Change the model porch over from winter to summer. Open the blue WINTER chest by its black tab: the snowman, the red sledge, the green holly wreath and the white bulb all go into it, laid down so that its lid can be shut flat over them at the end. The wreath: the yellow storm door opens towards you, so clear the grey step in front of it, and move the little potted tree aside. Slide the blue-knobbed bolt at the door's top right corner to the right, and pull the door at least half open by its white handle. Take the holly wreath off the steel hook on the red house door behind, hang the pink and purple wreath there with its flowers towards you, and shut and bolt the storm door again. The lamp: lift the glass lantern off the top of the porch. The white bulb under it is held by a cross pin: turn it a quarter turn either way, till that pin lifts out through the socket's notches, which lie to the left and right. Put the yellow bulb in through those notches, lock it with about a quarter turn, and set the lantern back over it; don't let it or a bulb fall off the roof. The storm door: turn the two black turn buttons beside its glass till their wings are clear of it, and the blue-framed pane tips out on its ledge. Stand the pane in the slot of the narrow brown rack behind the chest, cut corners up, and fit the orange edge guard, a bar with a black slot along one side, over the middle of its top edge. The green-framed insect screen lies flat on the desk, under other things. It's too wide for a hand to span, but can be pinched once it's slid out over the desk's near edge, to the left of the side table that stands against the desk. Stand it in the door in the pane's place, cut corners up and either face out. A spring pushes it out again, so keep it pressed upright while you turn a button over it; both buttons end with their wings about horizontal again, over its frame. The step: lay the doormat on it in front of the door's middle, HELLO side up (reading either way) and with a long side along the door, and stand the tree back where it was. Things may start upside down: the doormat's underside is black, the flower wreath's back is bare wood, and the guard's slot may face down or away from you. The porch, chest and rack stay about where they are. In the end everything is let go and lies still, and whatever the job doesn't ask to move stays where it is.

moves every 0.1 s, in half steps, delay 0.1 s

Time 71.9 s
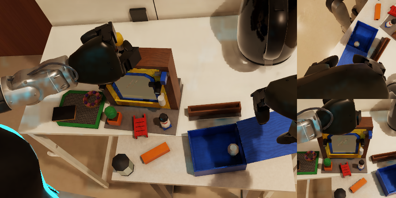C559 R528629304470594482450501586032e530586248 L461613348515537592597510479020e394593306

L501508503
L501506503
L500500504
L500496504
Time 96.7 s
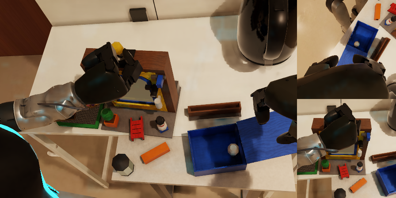C559 R528629304470594482450501586032e530586248 L460615345511507599599513489021e392605304

hold
L500502496
L499504490
L499504486
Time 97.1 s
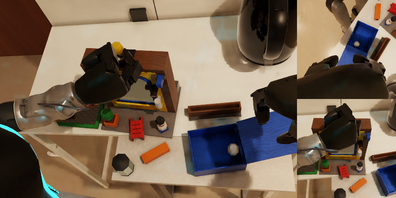C559 R528629304470594482450501586032e530586248 L460616345510506599598514489021e392604304

L498504483
L499502490494500499490e499482502
L500502496488500500490e501476505
L499504502479500500490
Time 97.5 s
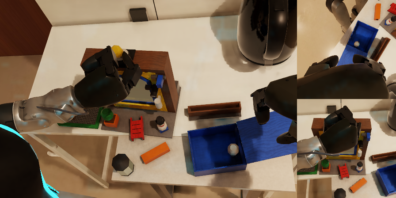C559 R528629304470594482450501586032e530586248 L460615343510507599598515489021e392603304

L500506504477500500490
L501506503478500501490
L501506503478500501490
L501504505480500502490
